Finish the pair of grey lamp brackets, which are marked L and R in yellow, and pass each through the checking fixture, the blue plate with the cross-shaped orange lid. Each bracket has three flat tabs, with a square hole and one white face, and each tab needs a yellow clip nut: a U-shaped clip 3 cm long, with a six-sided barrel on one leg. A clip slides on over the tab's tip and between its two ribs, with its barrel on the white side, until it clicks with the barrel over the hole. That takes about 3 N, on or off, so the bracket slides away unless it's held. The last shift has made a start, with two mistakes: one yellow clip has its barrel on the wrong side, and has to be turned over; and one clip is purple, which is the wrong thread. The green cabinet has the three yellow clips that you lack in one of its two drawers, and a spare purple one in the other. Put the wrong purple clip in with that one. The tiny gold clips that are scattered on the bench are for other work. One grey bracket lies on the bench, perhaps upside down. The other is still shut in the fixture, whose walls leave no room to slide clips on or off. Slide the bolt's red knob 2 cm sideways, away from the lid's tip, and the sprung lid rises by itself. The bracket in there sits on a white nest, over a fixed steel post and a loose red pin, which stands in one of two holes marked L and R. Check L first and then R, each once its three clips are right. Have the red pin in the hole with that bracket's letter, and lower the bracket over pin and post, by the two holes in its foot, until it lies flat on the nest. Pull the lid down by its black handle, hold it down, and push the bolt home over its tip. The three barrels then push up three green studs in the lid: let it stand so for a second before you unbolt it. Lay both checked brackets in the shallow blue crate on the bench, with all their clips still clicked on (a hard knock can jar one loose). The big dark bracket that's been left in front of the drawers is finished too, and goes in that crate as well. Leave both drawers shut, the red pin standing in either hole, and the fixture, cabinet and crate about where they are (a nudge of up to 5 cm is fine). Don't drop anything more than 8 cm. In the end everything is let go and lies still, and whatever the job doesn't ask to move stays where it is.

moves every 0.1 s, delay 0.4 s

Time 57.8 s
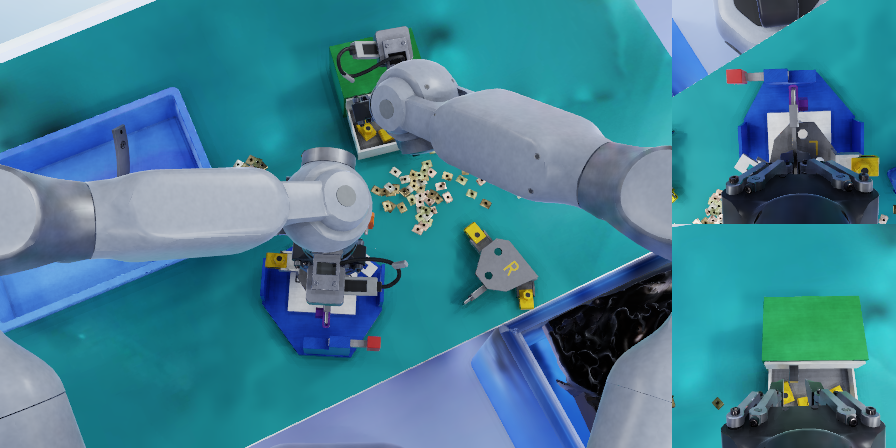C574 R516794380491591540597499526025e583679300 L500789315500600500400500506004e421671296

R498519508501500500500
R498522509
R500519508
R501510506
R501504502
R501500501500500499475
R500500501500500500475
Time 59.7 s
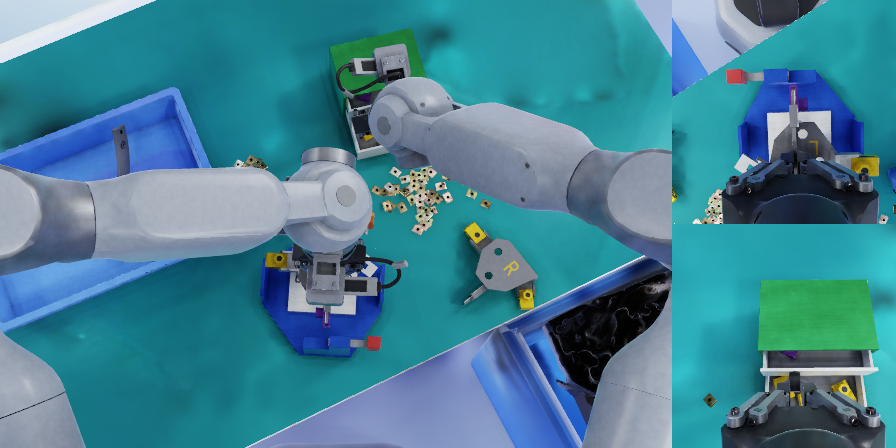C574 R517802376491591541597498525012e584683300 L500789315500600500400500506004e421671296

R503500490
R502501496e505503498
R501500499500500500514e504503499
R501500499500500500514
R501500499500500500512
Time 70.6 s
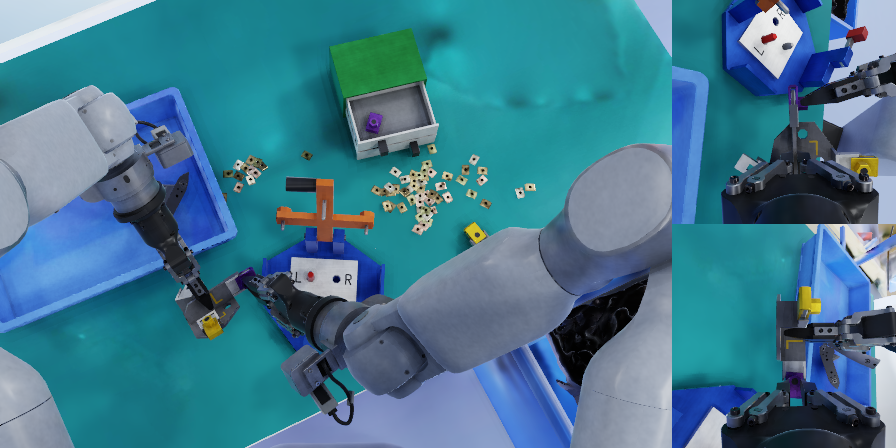C574 R471787311438566543460427556012e572668300 L459791302539572442540430440004e419664293

R531487504498512507490
R521492501498508505490
R521493499498508506490
R528487502498512508490
R526492500497510506490e523499488
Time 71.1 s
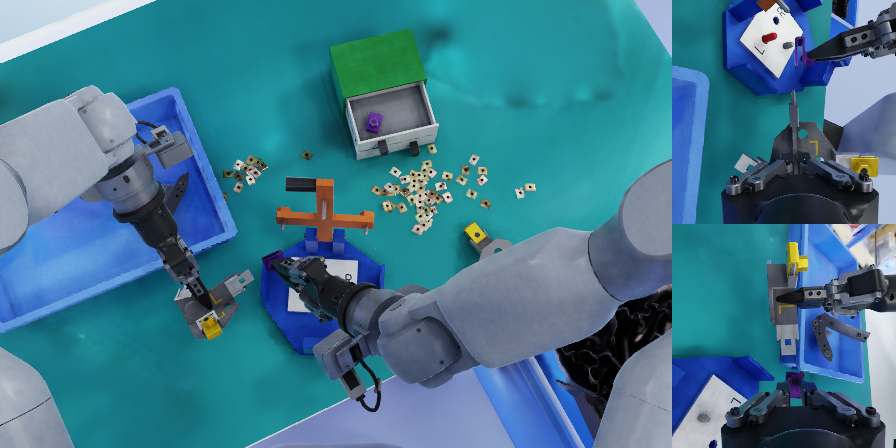C574 R482784317439563548469426559012e584667297 L459791302539572442540431440004e419664293

R523491501496509507490e522495486
R529487507496511508490
R528489507497511506490
R526490508496510506490
R529489510495510508490
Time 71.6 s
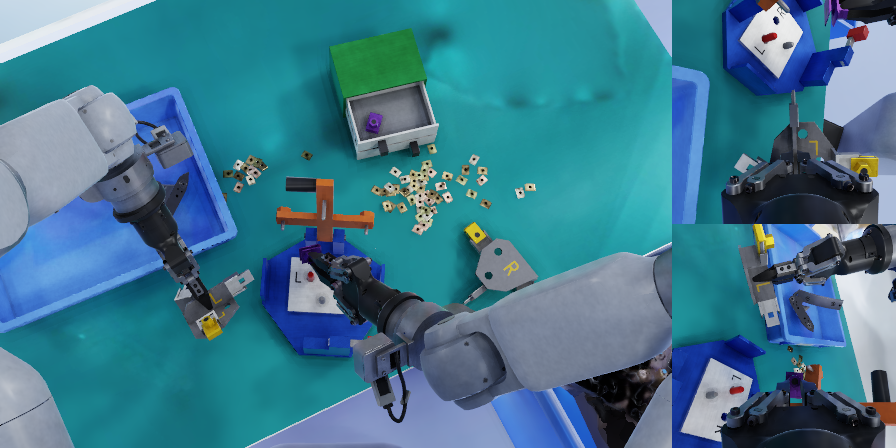C574 R494779318441558556489425565012e598668290 L459791302539572442540431440004e419664293

R530490512495509507490
R529491513494508507490
R530491516494508507490
R533491520493509506490
R530494524492507505490
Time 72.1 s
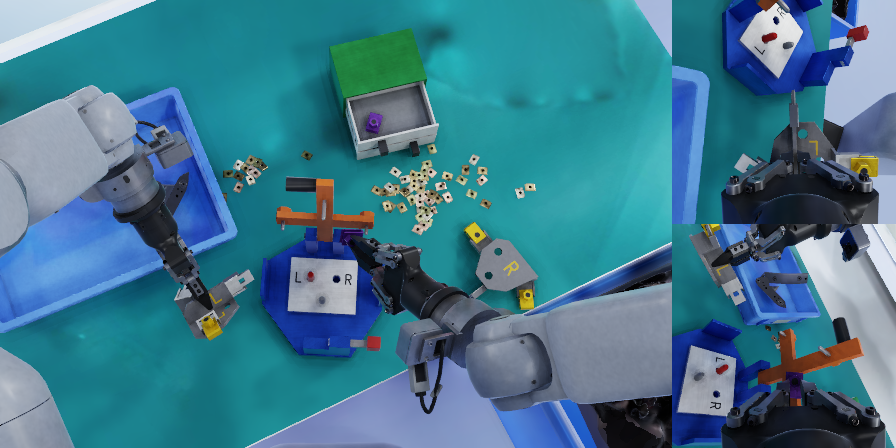C574 R508773323445555563511430571012e613667278 L459791302539572442540431440004e419664293

R528494528492504504490
R529496530491504504490
R520496522495503503490
R516500525494500500490
R514506528490497498490
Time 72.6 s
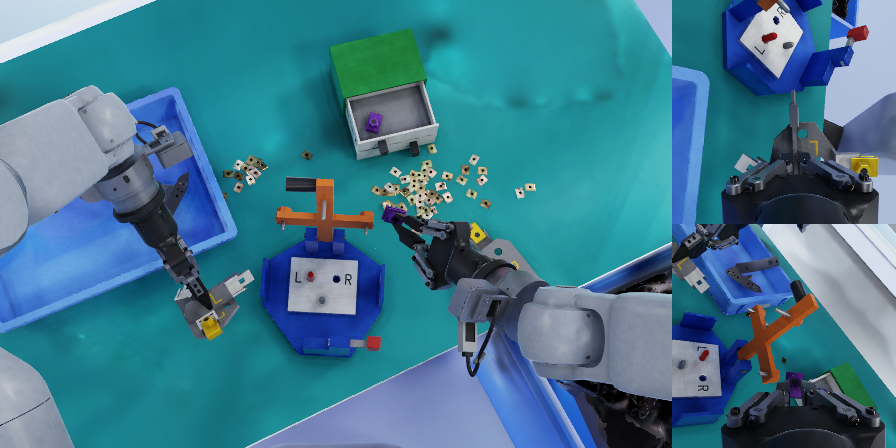C574 R524770332445558560528444578012e625664263 L459791302539572442540431440004e419664293

R517502539491497497490
R512505538490495495490
R508510538490493494490
R505507532493494495490
R504510531493494493490
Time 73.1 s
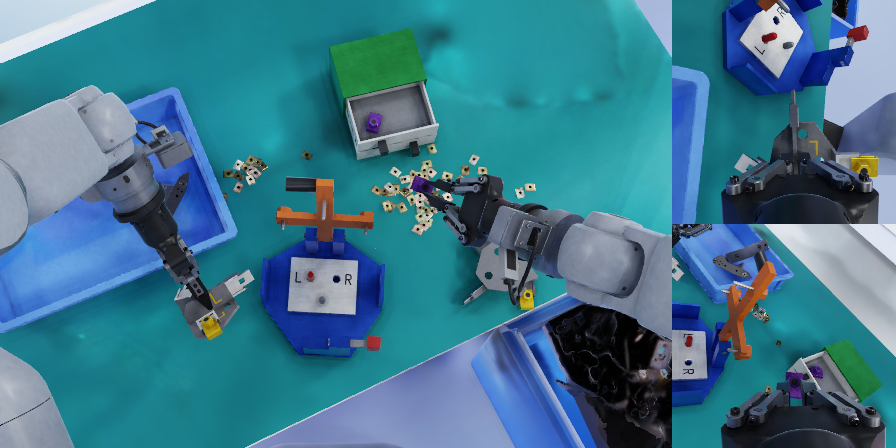C574 R532771342444566551528457586012e624661261 L459791302539572442540431440004e419664293

R500513532490491491490
R498507527494494493490
R498508529496494492490
R496516526491490490490
R489516534492489488490
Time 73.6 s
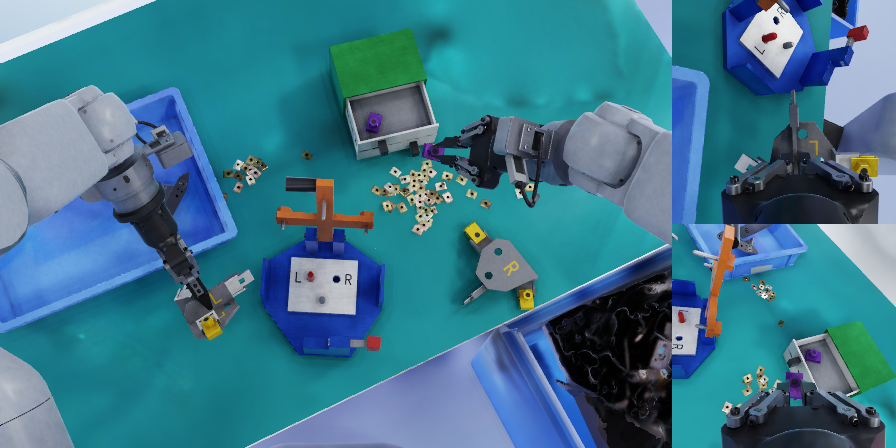C574 R535777356447579529512473595012e611659276 L459791302539572442540431440004e419664293

R490516536494489487490
R489517532494489487490
R490517529495490488490
R494510521498494493490
R496511515499496496490
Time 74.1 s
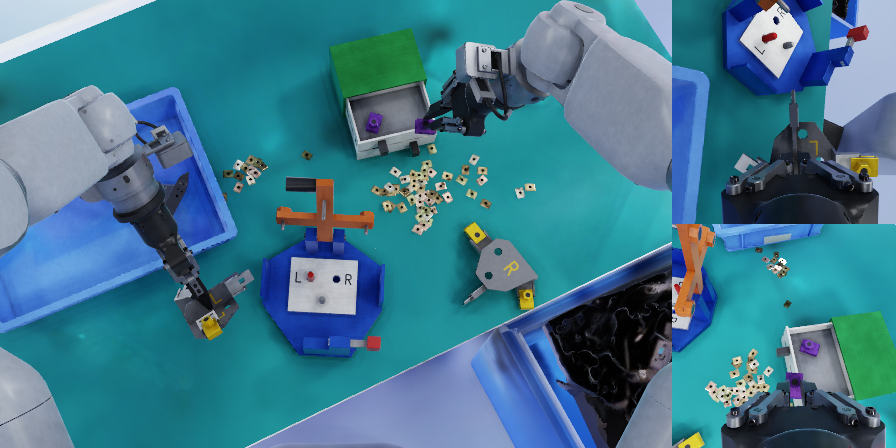C574 R533783369459591508491487599012e589665293 L459791302539572442540431440004e419664293

R499514511498497496490e484531507
R496515507499497497490e486529505
R495512505
R499510503
R499510500
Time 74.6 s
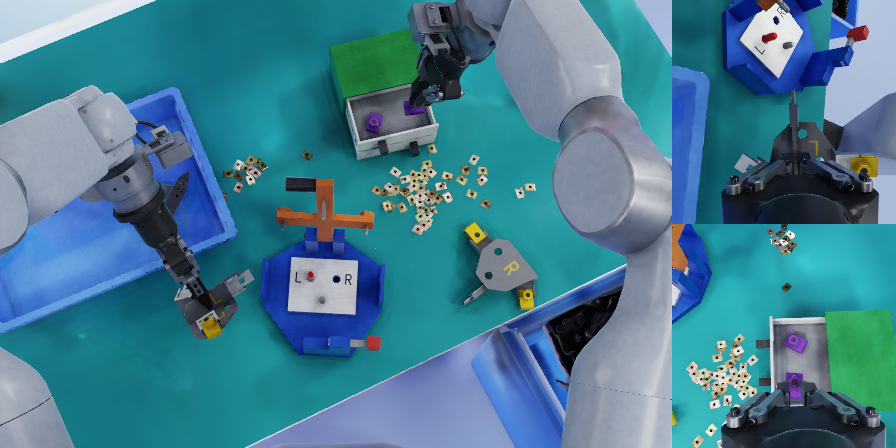C574 R530791378473596495476498597012e569680304 L459791302539572442540431440004e419664293

R498508500
R498506501
R498504500
R499504500e503508500
R499505500e503509500
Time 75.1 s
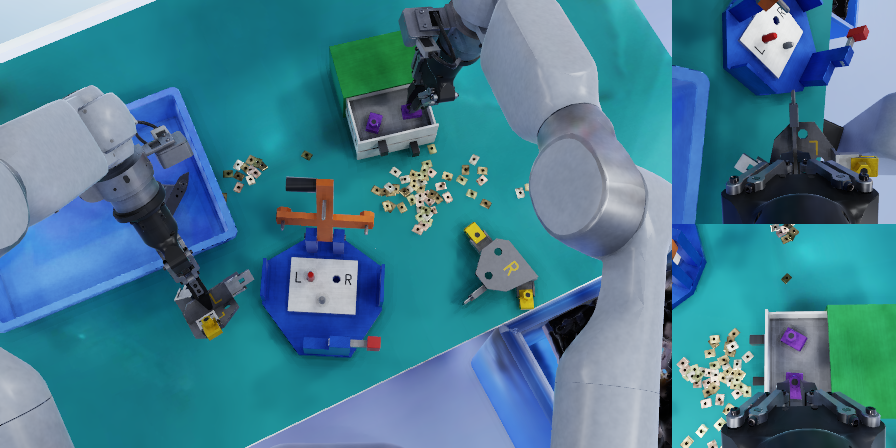C574 R529796380474596494475499597012e566688305 L459791302539572442540431440004e419664293

R497506499
R499504500
R499502500
hold
hold
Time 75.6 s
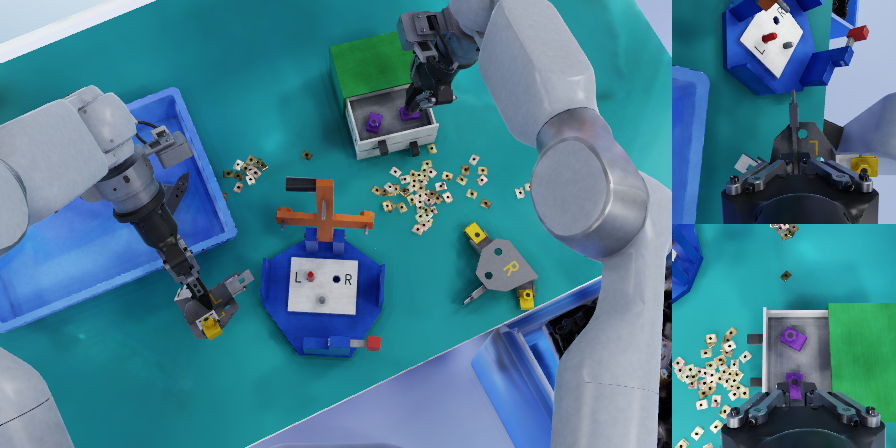C574 R529799380474596495475499597012e567690305 L459791302539572442540431440004e419664293

hold
hold
R499500500500500500514
R499500500500500500509
R500500500500500500507
R500500500
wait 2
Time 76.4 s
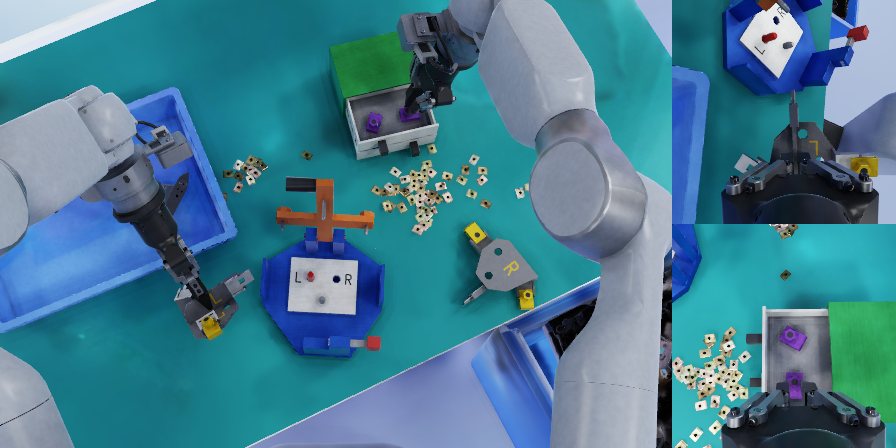C574 R529799380474596495475499597017e567691305 L459791302539572442540431440004e419664293

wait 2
R502484501
R505467501
R504464502501504500479
R501472499502509500479
R498486493502513500488
R498492492503516500500
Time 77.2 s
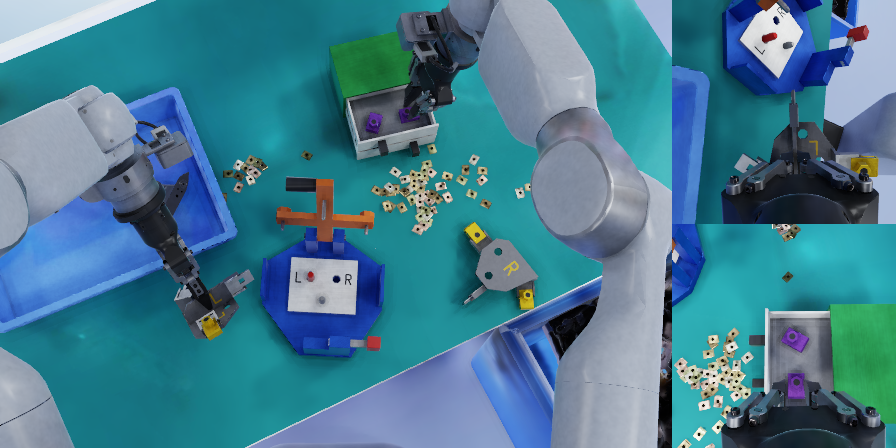C574 R530794380475597494475499597021e569687305 L459791302539572442540431440004e419664293

R498497490503518500500e529484490
R497498489502518500500e529489490
R495499489503517502500
R494499490503517502500
R497501489503518503500
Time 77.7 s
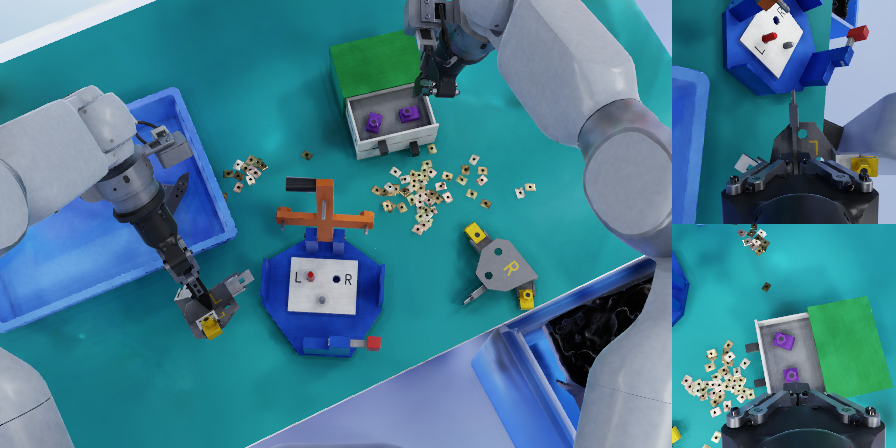C574 R530786380476597505498494600000e577675301 L459791302539572442540431440004e419664293

R496502490503518503500
R497503489503517503500e513492492
R495504489503517504500e509490493
R501506490504517503500
R502507490503517504500
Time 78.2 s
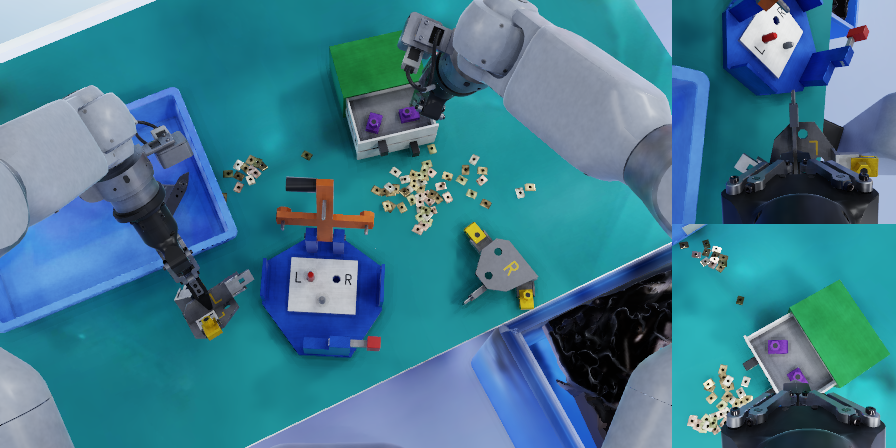C574 R529787376478595520532488594000e589672296 L459791302539572442540431440004e419664293

R497508488503517505500e509499495
R496508489503517506500e503496497
R500510489504517505500
R501511491504517506500
R498513488503516507500e507509499
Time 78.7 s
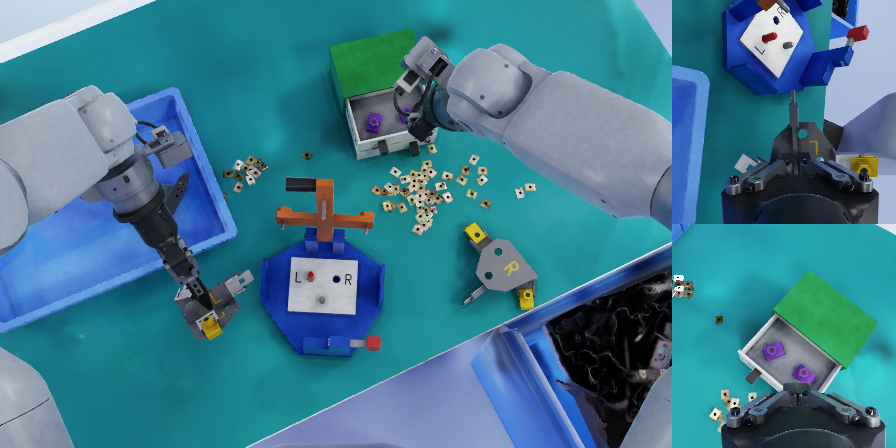C574 R528789373479592534562485577000e597672293 L459791302539572442540431440004e419664293

R497512489503516507500e505510500
R499514489504516507500
R499516489504516509500
R498516490503515509500
R498515492503514508500
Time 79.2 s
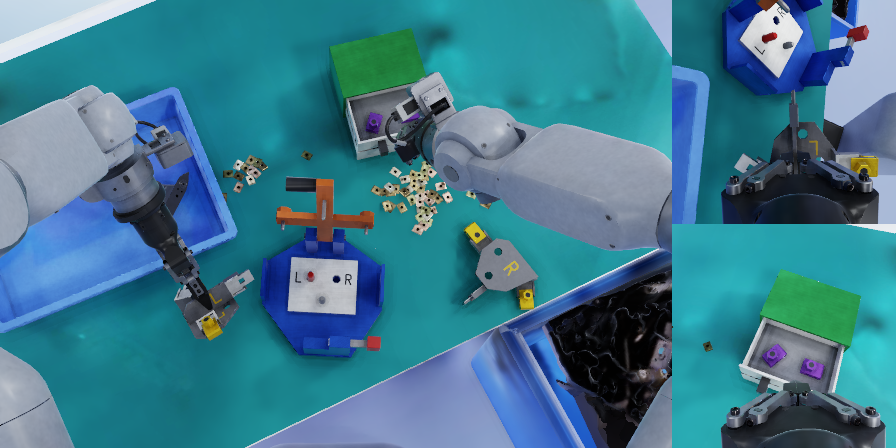C574 R527793370482586548584488553000e600675291 L459791302539572442540431440004e419664293

R497510500502509505500
R497507506500505502500
R495501520
R493500526
R492499532
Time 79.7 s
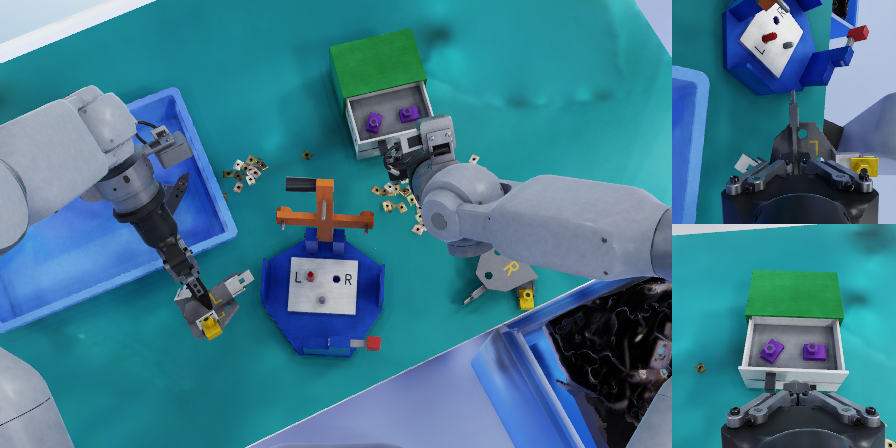C574 R526800367485580559596497528000e602684292 L459791302539572442540431440004e419664293

R491498536
R492498532
R495498527
R497499519
R498499514
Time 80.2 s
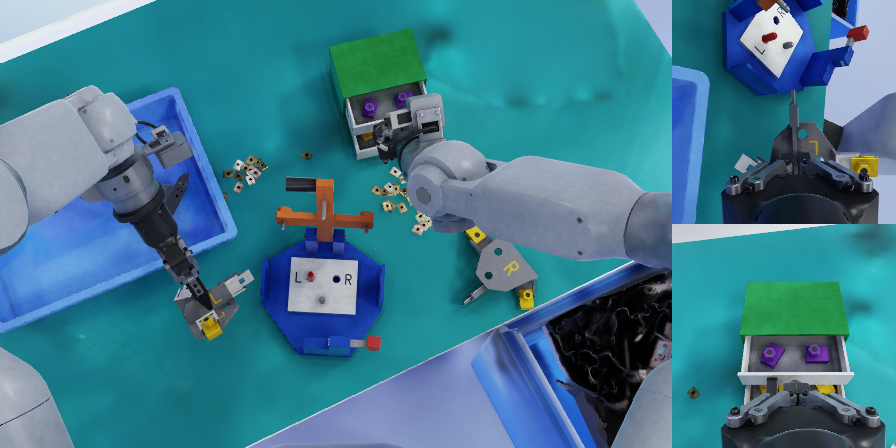C574 R523801378486580559597498525000e597687295 L459791302539572442540431440004e419664293

R499500507
R500499503
R504492491
R507486480500499500500
R505490483
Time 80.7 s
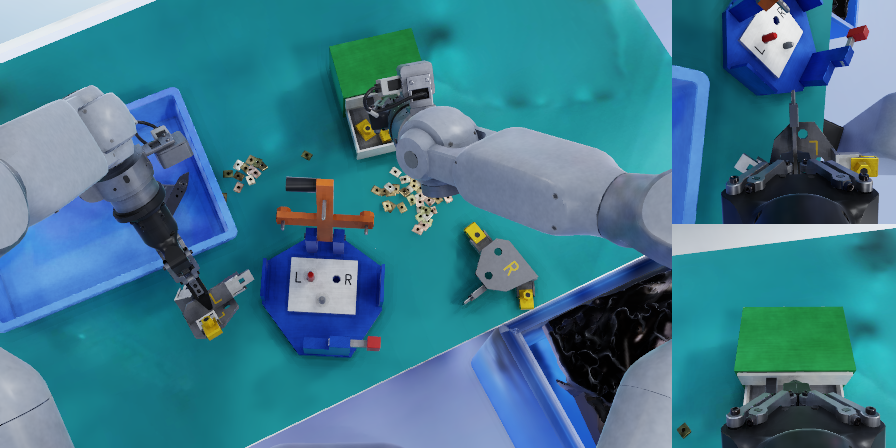C574 R521801387486580559597498525000e591688298 L459791302539572442540431440004e419664293

R507497490497495498519
R512501493493490495519
R518500498491488494516
R519501503491487494505e500490499
R514501504496493496500
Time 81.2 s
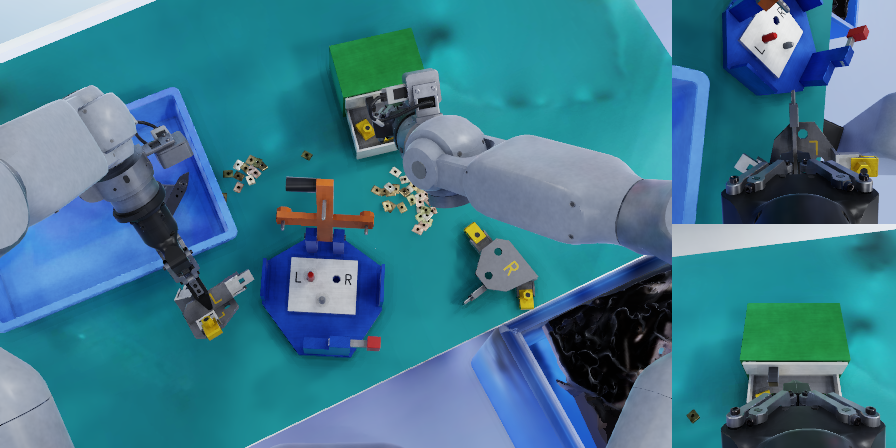C574 R522798382485580558596498527001e595685296 L459791302539572442540431440004e419664293

R512501504496494497500
R510503499494491497500
R513501504495492497500
R508500503497496498500e486485504
R506500502498496498500e483483504
